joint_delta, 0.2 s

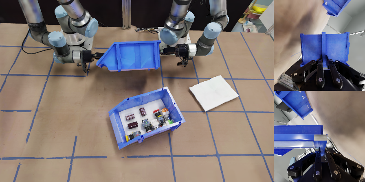R joints 61 -72 150 -80 -33 -54, 233 -91 104, -5 100 -2, -56 -5 -83, 14. L joints -39 -89 -149 -121 45 55, 261 179 178, 11 -99 -2, 56 4 83, 15. Camera 870 12 807, -49 6 -87, 2 100 6

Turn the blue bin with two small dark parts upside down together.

R572575397542549164486 L497492508484509833485
